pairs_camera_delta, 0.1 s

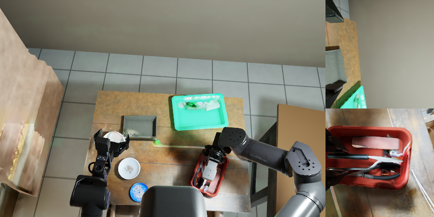R 217 237 1316, -2 44 90, -93 -35 15, 33. L -197 93 1224, 18 -72 67, 98 18 -7, 107. Camera 1342, 1 -43 -90

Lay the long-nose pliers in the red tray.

R: position x=+7 y=-1 z=+2 rotation rx=+0.4 ry=-0.2 rz=-0.4 grip=-33
